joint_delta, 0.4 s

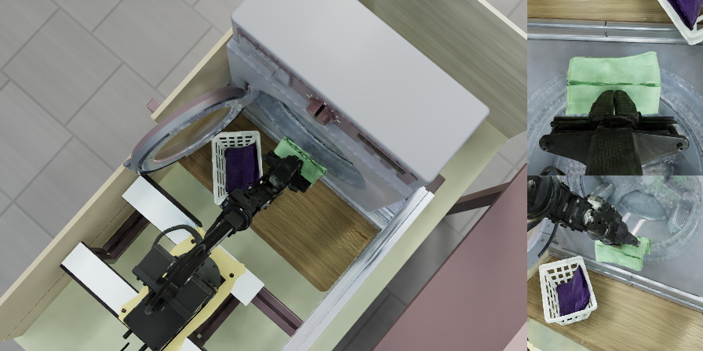R joints 3 -7 55 4 2 -5, 285 14 165, 64 2 -77, -7 100 -3, 4. Camera 113 -65 1412, 9 8 -99, 69 -72 0

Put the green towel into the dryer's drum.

R512639364484475507496
